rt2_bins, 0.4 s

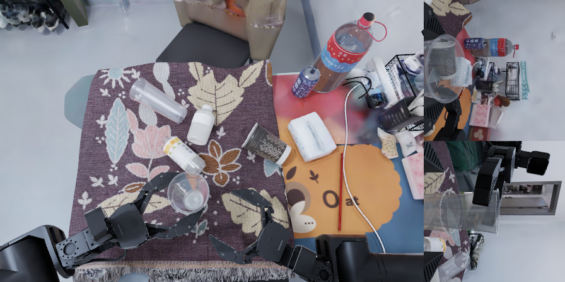R 224 28 167, 53 84 -6, 85 -53 0, 108. L 262 74 223, 46 -87 -20, -88 -47 2, 79. Camera 188 37 761, 33 -2 -94, -6 -100 0

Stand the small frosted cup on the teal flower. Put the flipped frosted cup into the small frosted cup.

0 128 128 128 128 128 128 0 128 128 110 128 128 128 104
